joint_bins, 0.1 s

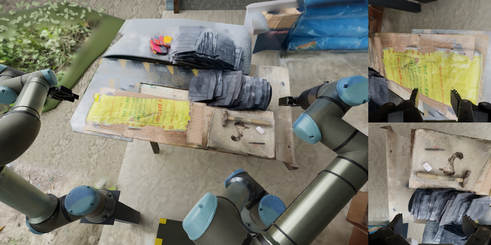R joints 45 -127 110 -96 -71 -41, 376 -444 423, 48 0 -88, -1 100 -1, 88. L joints 116 -74 96 -100 -131 32, 499 578 214, 13 -65 -75, 8 76 -65, 52. Camera -106 -37 1087, 49 2 -87, 5 -100 0

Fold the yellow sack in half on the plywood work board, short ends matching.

128 128 128 128 128 128 255 131 149 108 151 123 143 114
